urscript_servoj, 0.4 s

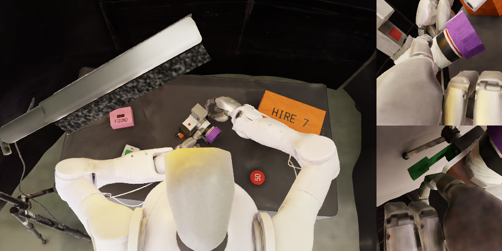R joints 84 -33 -31 76 -52 -20 5, 513 -29 81, -6 70 -71, -100 -5 4, 0, tips -31 -98 188, -31 -101 188, -18 -80 97, 2 -80 89, 20 -86 80. L joints 56 -45 -2 116 48 -43 22, 393 -17 116, 60 -80 -1, 0 2 -100, 75, tips -51 62 199, -50 153 198, -16 78 99, 5 79 94, 23 83 83. Camera 9 25 1272, 34 2 -94, 3 -100 -1
servoj([1.4715, -0.5735, -0.5356, 1.3234, -0.9148, -0.3497, 0.0904]) # right
rq_move(255) # right
set_thumb([-0.031, -0.098, 0.188]) # right
set_index([-0.031, -0.101, 0.188]) # right
set_middle([-0.018, -0.080, 0.097]) # right
set_ring([0.002, -0.080, 0.089]) # right
set_little([0.020, -0.086, 0.080]) # right
servoj([0.9696, -0.7895, -0.0306, 2.0167, 0.8443, -0.7468, 0.3777]) # left
rq_move(53) # left
set_thumb([-0.051, 0.062, 0.199]) # left
set_index([-0.050, 0.153, 0.198]) # left
set_middle([-0.016, 0.078, 0.099]) # left
set_ring([0.005, 0.079, 0.094]) # left
set_little([0.023, 0.083, 0.083]) # left

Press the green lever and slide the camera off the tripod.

servoj([1.4557, -0.5623, -0.5383, 1.3054, -0.9179, -0.3540, 0.1053]) # right
set_thumb([-0.032, -0.097, 0.189]) # right
set_index([-0.031, -0.102, 0.189]) # right
servoj([0.9822, -0.6912, -0.0066, 1.9381, 0.8680, -0.7855, 0.3904]) # left
rq_move(61) # left
